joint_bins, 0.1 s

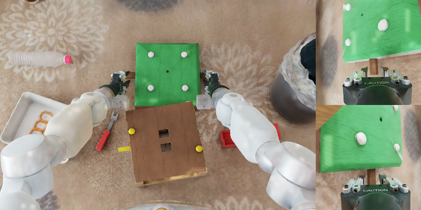R joints -21 82 -43 21 -19 0 2, 663 -144 40, 69 18 -70, 70 3 71, 36. L joints 20 -77 52 -23 8 -7 -4, 650 144 40, 68 -29 -68, -71 -2 -70, 35. Camera 106 14 1238, 34 1 -94, 4 -100 0

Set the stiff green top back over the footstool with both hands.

128 127 128 129 128 128 128 0 128 129 128 126 128 129 128 0
